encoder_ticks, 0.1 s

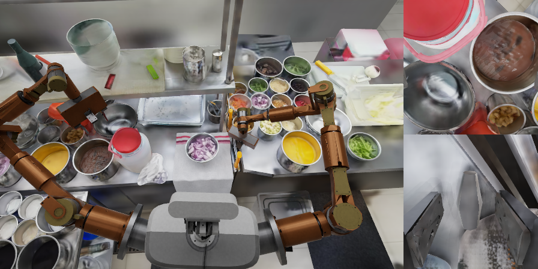R joints 4 73 -18 -88 78 69 -59, 499 -216 21, 26 -16 -95, 52 85 0, 32. L joints -14 22 -21 -106 -122 107 72, 389 462 338, -10 -10 -99, -72 70 0, 83. Camera -134 -2 1154, 51 1 -86, 3 -100 0
2089,2876,1844,1043,2936,2831,1373,32,1893,2302,1806,841,664,3271,2869,83

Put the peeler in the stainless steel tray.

2084,2876,1843,1046,2932,2829,1373,6,1895,2303,1806,836,666,3266,2868,84
